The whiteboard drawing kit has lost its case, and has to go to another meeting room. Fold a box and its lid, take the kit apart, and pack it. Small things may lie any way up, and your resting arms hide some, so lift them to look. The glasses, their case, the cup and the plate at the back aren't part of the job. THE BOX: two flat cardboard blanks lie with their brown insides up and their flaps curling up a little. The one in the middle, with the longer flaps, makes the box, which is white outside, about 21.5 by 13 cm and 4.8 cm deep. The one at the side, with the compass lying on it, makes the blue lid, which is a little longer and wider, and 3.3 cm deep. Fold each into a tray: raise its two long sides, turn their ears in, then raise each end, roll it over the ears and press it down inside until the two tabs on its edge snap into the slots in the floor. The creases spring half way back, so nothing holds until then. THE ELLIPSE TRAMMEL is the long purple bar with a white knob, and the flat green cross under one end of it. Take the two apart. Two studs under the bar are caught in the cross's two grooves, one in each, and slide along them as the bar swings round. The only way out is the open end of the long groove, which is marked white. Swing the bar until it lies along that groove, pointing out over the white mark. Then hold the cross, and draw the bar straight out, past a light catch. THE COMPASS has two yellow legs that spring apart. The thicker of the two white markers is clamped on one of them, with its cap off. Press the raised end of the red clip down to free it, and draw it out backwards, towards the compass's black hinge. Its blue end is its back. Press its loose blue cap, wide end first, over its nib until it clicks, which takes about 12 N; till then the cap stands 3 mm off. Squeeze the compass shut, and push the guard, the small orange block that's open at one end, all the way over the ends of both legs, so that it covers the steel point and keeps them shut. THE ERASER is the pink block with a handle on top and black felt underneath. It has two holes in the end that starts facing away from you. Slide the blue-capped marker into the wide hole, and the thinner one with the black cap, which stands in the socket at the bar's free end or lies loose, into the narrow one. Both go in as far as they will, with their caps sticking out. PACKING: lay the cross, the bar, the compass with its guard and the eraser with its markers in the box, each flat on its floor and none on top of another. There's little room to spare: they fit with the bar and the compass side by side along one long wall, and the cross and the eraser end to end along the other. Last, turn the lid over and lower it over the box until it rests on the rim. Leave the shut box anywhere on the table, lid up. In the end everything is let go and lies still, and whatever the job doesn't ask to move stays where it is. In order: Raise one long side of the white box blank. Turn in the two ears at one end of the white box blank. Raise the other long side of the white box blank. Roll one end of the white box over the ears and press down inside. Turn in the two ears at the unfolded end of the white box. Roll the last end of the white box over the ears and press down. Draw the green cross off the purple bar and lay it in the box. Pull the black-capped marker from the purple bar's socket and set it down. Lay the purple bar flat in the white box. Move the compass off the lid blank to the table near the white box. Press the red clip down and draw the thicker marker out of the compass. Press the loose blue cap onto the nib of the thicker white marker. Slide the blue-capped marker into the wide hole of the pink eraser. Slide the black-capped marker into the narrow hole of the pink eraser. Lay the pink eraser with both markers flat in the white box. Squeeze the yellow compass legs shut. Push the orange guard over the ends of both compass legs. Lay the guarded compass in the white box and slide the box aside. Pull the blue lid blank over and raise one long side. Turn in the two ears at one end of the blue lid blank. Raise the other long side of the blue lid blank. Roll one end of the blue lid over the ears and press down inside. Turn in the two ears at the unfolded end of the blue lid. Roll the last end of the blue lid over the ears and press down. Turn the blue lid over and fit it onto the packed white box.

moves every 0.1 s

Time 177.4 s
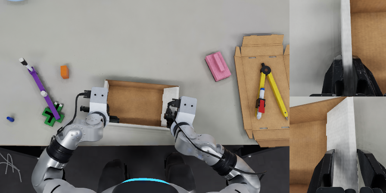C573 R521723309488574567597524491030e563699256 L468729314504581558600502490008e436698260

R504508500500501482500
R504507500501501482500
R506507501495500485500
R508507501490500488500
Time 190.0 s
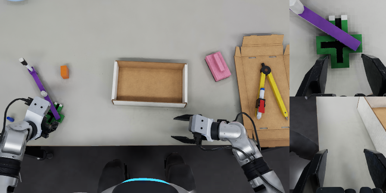C573 R521719293411544515516500599050e576689244 L426729302520589540591498458044e420673243

L493507498499498503500
L493507498
L493508498
L493508497
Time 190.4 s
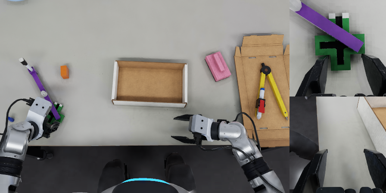C573 R521719293411544515516500599050e576689244 L426732302520589540591498459044e420675244

L493505497499499502460
L493502498499500502460
L494502497499500502472
L493502497499499502474
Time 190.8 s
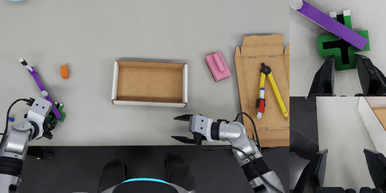C573 R521719293411544515516500599050e576689244 L426732302519589540591499458027e420675244

L493502497499499502474
L493502496499499502474
L493502496
L494502497
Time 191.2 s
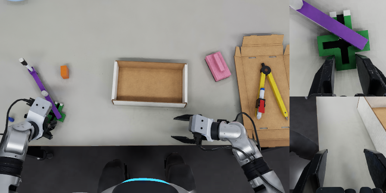C573 R521719293411544515516500599050e576689244 L426732302520589541591499458027e420675244

L494502496
L494502496
L494502496
L494502496
L494502496
L494502496
L494502496
L494502496
L494502497
